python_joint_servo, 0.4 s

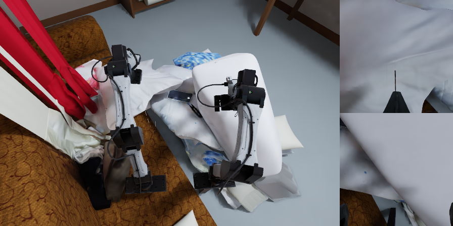R joints -14 77 98 -85 -7 -12, 271 -225 295, 44 1 -90, -1 -100 -2, 98. L joints 6 110 132 -78 10 17, 448 192 311, 56 -12 -82, -24 -97 -2, 0. Camera -146 49 975, 50 -2 -87, -6 -100 -1
right.servo_j([-0.243, 1.351, 1.706, -1.484, -0.118, -0.202])
right.gripper.move(0.098)
left.servo_j([0.100, 1.913, 2.301, -1.367, 0.181, 0.300])
left.gripper.move(0.000)

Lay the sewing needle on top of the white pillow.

left.servo_j([0.111, 2.103, 2.404, -1.219, 0.034, 0.036])
